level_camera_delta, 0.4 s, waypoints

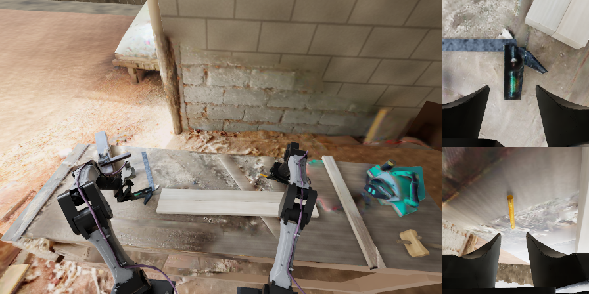R 288 850 567, -11 98 19, -46 11 -88, 40. L -401 833 454, 66 68 31, 43 0 -91, 74. Camera 894, 2 75 67, 100 -3 0

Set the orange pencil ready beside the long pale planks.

R505491504504499501499 L506498504503500496499
